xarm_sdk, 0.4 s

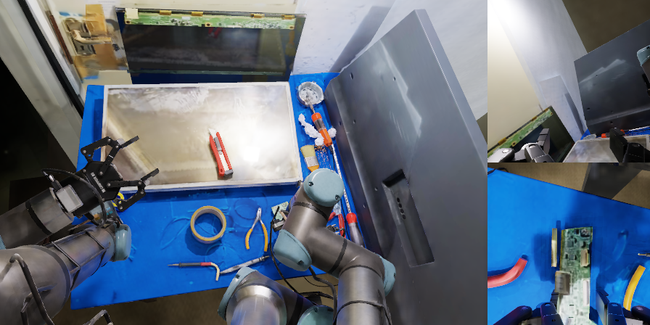R 262 -258 25, -1 1 -100, -19 98 1, 46. L 397 72 300, 44 -90 0, -81 -40 -43, 70. Camera 77 6 975, 37 -17 -91, -19 -98 10
right.set_servo_cartesian([262.1, -257.8, 25.4, 179.3, -0.5, -169.2])
right.set_gripper_position(443)
left.set_servo_cartesian([396.5, 71.7, 300.2, -90.3, -64.5, -153.7])
left.set_gripper_position(675)

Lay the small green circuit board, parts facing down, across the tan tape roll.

right.set_servo_cartesian([293.4, -199.0, 120.2, 164.2, -14.3, -175.7])
right.set_gripper_position(347)
left.set_servo_cartesian([396.5, 71.8, 300.3, -90.1, -64.5, -153.9])
left.set_gripper_position(677)
